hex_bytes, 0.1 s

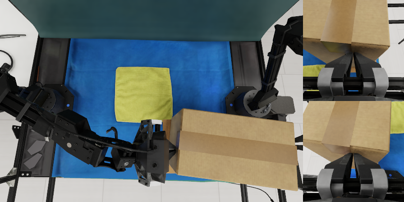R 388 457 -14, -79 61 -7, -5 6 100, 0. L 67 464 -29, 82 57 -2, -3 1 -100, 0. Camera 806, 2 97 23, 100 -2 0

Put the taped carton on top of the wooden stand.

7EA8017B17F9809801FFF7E08217AA8037F47FDFFF
